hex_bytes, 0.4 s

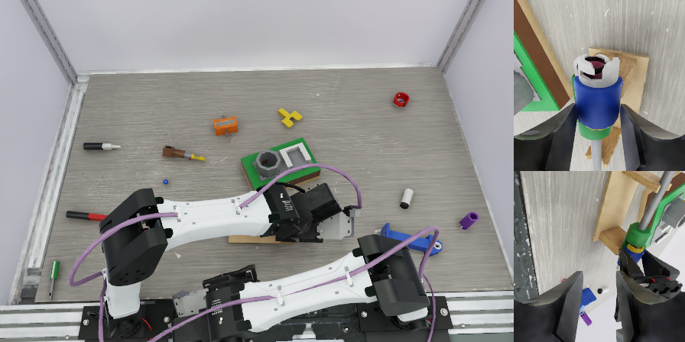R -20 825 239, -6 77 64, -22 -63 74, 32. L 67 864 382, 26 88 39, -4 42 -91, 41. Camera 959, -1 86 51, 100 1 0

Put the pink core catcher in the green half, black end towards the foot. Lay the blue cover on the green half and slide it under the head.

800800800800800800A317F1807835808806800AAC
